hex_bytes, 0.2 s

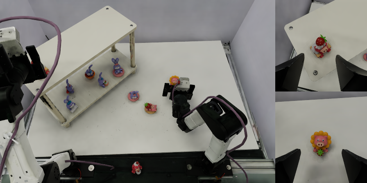R 195 868 552, 9 9 99, 100 0 -9, 82. L -352 518 402, -21 43 88, 97 0 23, 64. Camera 952, 0 86 51, 100 0 0

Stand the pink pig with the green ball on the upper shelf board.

76F7F88E37C080A80B00280080080080080080039F
